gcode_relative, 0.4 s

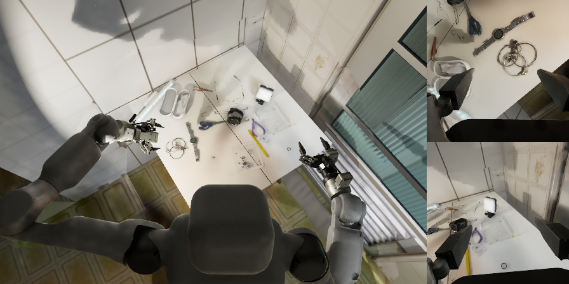R 425 -331 214, 93 26 -25, 27 -96 -2, 88. L 450 270 142, 28 -50 -82, -91 15 -39, 86. Camera -39 25 1252, 39 2 -92, 3 -100 -1

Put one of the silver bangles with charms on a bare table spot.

T2 G91 G1 X6.4 Y-10.8 Z-9.9 A9.9 B2.1 C-12.9 S78.0
